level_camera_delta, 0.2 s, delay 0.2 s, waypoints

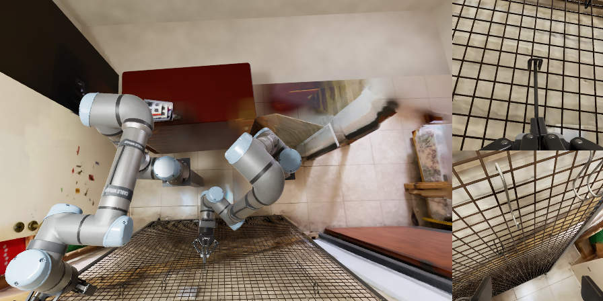R -481 806 -283, -17 89 -42, -94 -1 34, 88. L -97 1094 -287, -1 -34 -94, -99 -13 6, 4. Camera 2401, 0 98 20, 100 0 0

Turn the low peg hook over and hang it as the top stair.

R500500500500500500500 L534489526496533555496
